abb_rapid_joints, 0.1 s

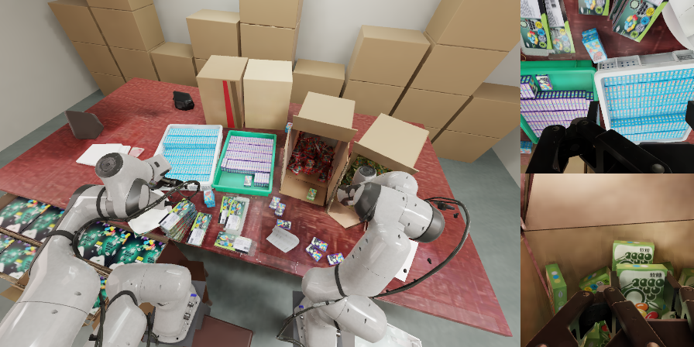R joints -29 28 5 -120 -28 162 39, 590 -569 68, 21 -21 -96, 65 76 -3, 46. L joints 3 -62 7 -161 4 127 6, 353 360 394, 47 2 -88, 2 100 3, 88. Camera -114 -45 1078, 64 4 -77, 9 -100 2
T_ROB_R: MoveAbsJ [-29.3,28.2,4.8,-119.8,-28.0,162.3,39.0], vmax, fine, tool0;
T_ROB_R: g_MoveTo 45.6;
T_ROB_L: MoveAbsJ [2.9,-62.1,6.8,-161.0,4.1,127.3,6.5], vmax, fine, tool0;
T_ROB_L: g_MoveTo 88.4;

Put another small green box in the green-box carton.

T_ROB_R: MoveAbsJ [-27.2,31.4,2.8,-116.3,-29.2,161.8,41.2], vmax, fine, tool0;
T_ROB_R: g_MoveTo 5.0;
T_ROB_L: g_MoveTo 88.5;
